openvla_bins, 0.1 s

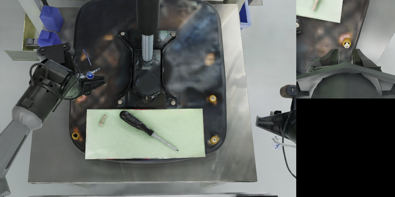R 322 45 816, 5 -19 98, -99 -10 3, 23. L -180 -24 854, -2 6 100, -98 18 -3, 23. Camera 919, 0 -30 -95

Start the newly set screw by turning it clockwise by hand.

128 128 128 128 128 128 73 128 129 130 127 127 128 70
